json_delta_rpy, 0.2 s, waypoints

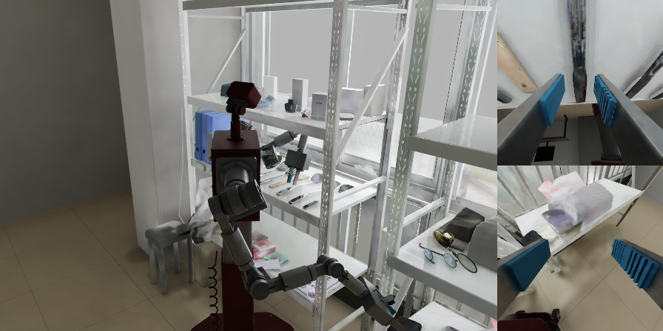R 516 -390 -106, 74 -3 -67, -2 -100 2, 74. L 281 477 47, -27 -25 -93, 57 -82 6, 35. Base. Head 50 46. Camera -22 -1387 825, 3 94 -34, 100 -4 0

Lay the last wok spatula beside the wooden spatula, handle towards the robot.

{"right": {"rotation": {"roll": 0.0, "pitch": 0.0, "yaw": -0.1}}, "left": {"position": {"x": -22.5, "y": -13.5, "z": 4.2}, "rotation": {"roll": -3.9, "pitch": -1.6, "yaw": -2.2}, "grip": 0.71}, "head": {"pan": -0.1, "tilt": 0.0}}
